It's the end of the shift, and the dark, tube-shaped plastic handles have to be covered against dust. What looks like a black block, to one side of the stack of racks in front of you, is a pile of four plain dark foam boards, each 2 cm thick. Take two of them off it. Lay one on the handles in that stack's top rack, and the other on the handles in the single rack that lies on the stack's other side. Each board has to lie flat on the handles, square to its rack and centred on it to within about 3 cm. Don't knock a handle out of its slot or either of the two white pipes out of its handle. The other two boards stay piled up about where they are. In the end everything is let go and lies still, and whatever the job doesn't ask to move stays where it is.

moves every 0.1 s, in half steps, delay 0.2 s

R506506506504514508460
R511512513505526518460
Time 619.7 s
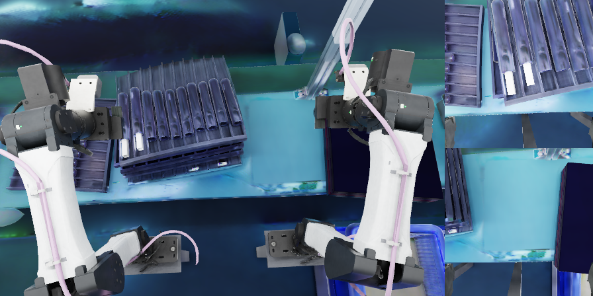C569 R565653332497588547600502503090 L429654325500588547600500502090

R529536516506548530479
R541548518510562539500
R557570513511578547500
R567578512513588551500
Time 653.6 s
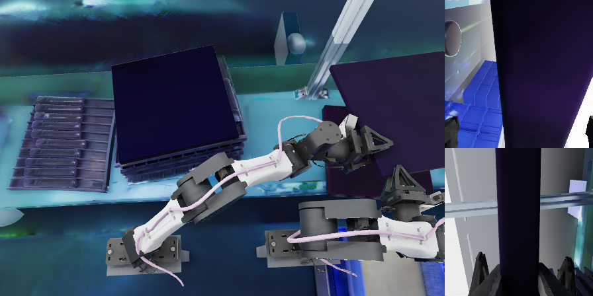C569 R607674302507512599497599488019 L600676314600508498508401514085

R498482502510498499490
R500482502510498499490
R500482502510498499490
R500482502510500499490 L498502500500498500460
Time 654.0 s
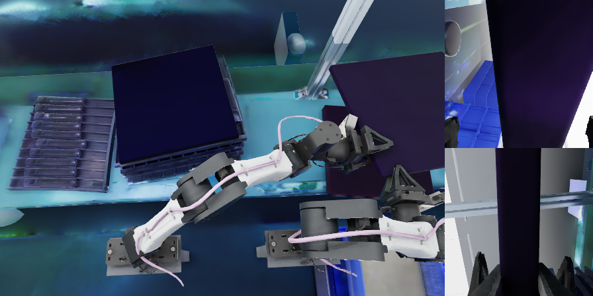C569 R606674302507512599497599488019 L600676314600508498508401514085

R500482500510500499490 L498502500500498500460
R498482500510500497490 L498502500500498500460
R496484502510498499490 L498502500500500500460
R496484502510498499490 L498500500500498500464
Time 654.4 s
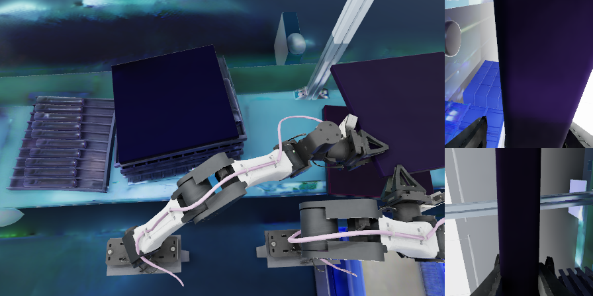C569 R607674302507512599497599488019 L600676314600508498508401514037

R496484502510498499490 L498508498500500504482
R496484502510498499490 L498508500498500504482
R496484502510498497490 L498508500498500504482
R496484500510498497540 L498508500
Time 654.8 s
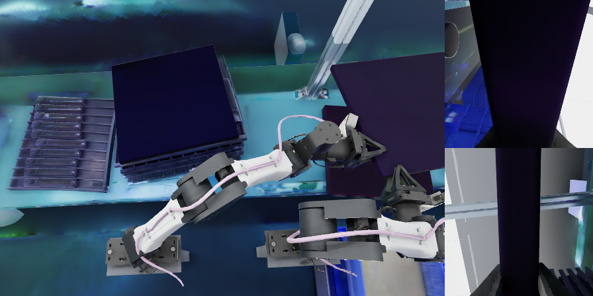C569 R607674302507512599496599488019 L600675315600506498507401512020

R498484498510500497540 L498508498
R503486478508512498532 L479496491506510498490
R510494459504526502500 L461466484521520485490
R516494431504542502500 L413460485529528484490
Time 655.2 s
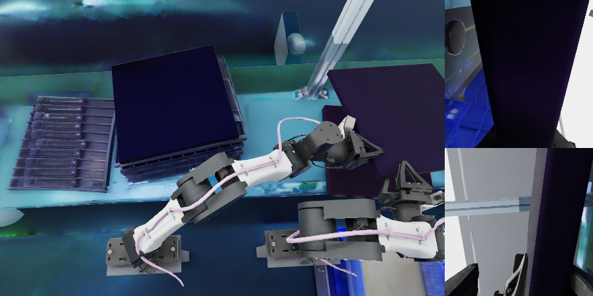C569 R607673302508509599498600491059 L599679314599511497511402517019

R523490415504552500500 L372454494533530484490
R525490415504552502500 L327454508531526486490
R521490425504546502500 L305454512527522488490
R509506450503530510500 L300430498523522479490
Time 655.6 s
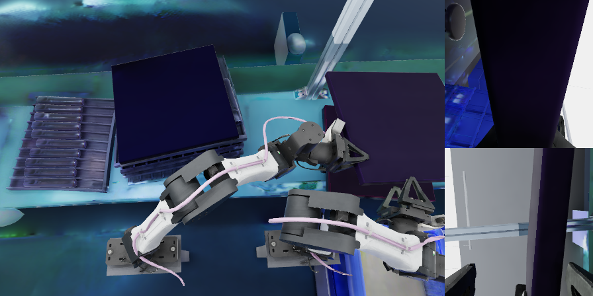C569 R610671288536507593500600492060 L582681312598512486514402514019

R504516468503520516500 L307392478526524469490
R501520484505510518500 L312370465528526464490
R498520494503506518500 L312372457528526464490
R498518500503502518500 L310392457526520467490
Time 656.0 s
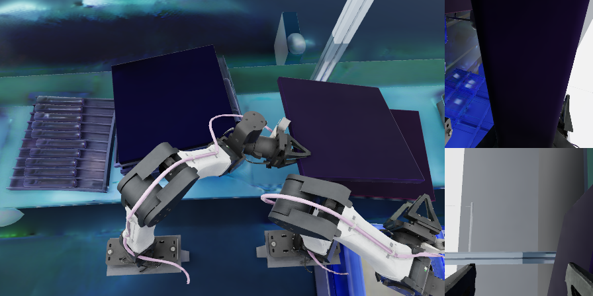C569 R612670281549505587502600493060 L548684315597515483519404522019

R498518500503502516500 L308412458522512473490
R498518500503502516500 L312430463519498479490
R498518500503502518500 L316438465519488483490
R500516500501502516500 L325448472521474487490
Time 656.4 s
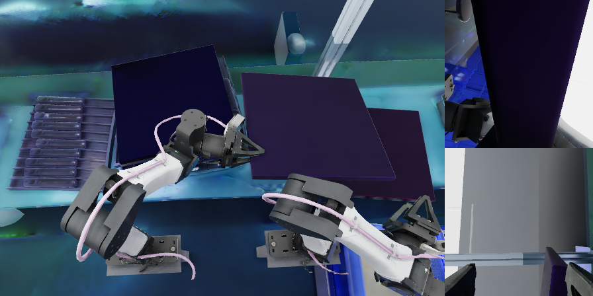C569 R612670281549505587501600493060 L516675312599506487509403524019

R500514500499502514500 L337458476521464491490
R500514500499502510500 L355470483518454495490
R500512498496502506500 L366480488514450499490
R502510498494500502500 L378484495514444501490
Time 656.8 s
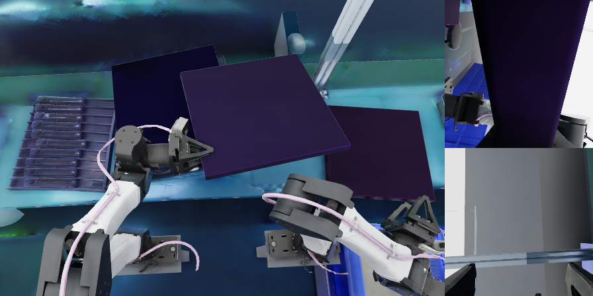C569 R611671281549505587495600497060 L486669312599501514498402521019

R504506498492500500500 L382484499514442505490
R504506498492500500500 L388486503516440507490
R504504498492500500500 L389488505515440509490
R504504496492502500500 L387494507515442511490
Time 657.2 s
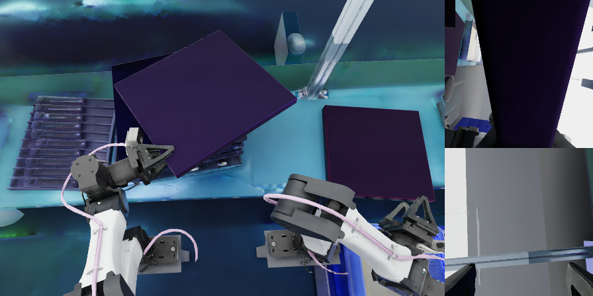C569 R611672281549505587494600498060 L463668313586500550491402515019

R504504496492502500500 L383496509513442513490
R502506498492502500500 L377496509513444515490
R502506498492502502500 L373496506513446519490
R502506498494502502500 L364496502511450521490
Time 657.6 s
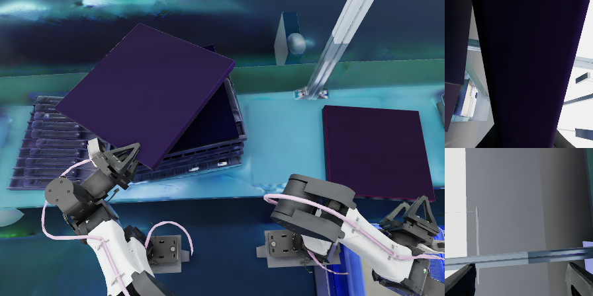C569 R611671281549505587495600497060 L442669315562500579487401510019

R504510498494502504500 L356492499511452523490
R504510498 L344488495510456527490
R502508498 L338486492508460533490
R500506500 L332500490508468537490
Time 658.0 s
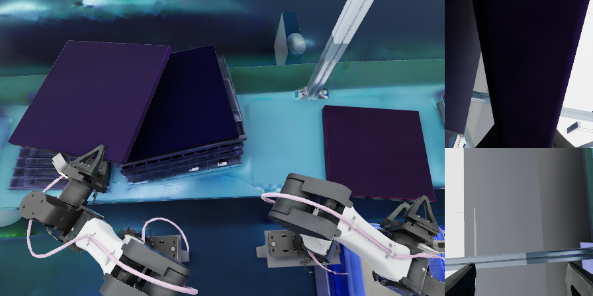C569 R612671281550507587495600495060 L418673315535501594480402509019

R498506500 L324514489506472540490
R498504502 L336548494504482540490
R498504502 L350572501502490540490
R498502502 L381600511503502546490
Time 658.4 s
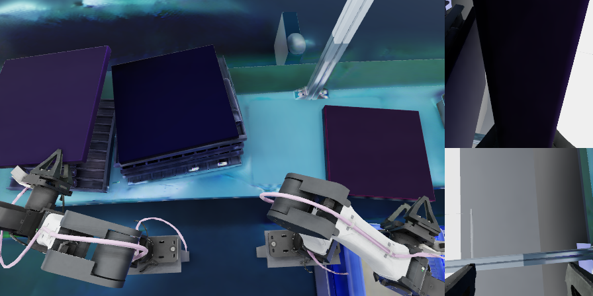C569 R612672281550508586495600493060 L393678313518503598481402507019

L403620516505510548490
R498504502 L435640520509514549490
R498504502 L457650521511516547490
L485658517514516541490
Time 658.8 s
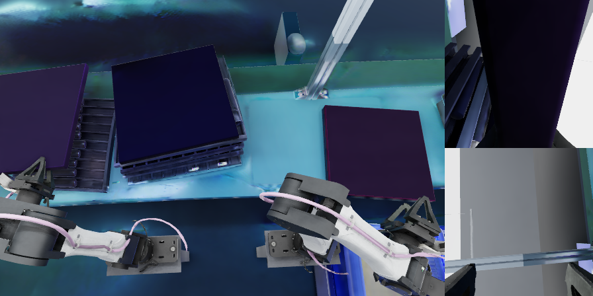C569 R612672281550508586494600494060 L371702315515509599489401511019

L503658518514516535490
L523638511515514523490
L534618504513512513490
L526582504515508515490
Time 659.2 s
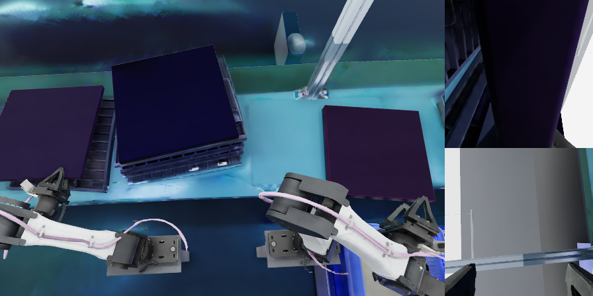C569 R612672281550508586494600494060 L372734317520512597492401513019

L518564503515508511490
L518552503512506503490
L516550503508504498490
L516538503504504496490
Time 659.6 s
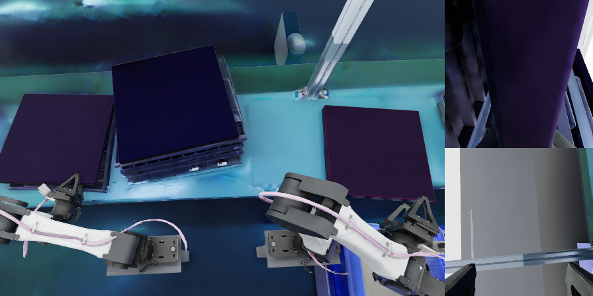C569 R612672281550508586494600494060 L374747317521509597502400508019

L516532503500502494490
L516522503499502490523
L516518503497502490523
L516514503497502490519
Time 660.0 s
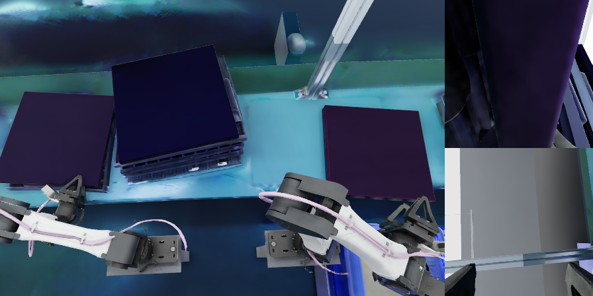C569 R612672281550508586494600494060 L374750317522506597504400506022

L512508501500502492500
L510508499500502492500
L510508499500502492500
L507506486500496492500
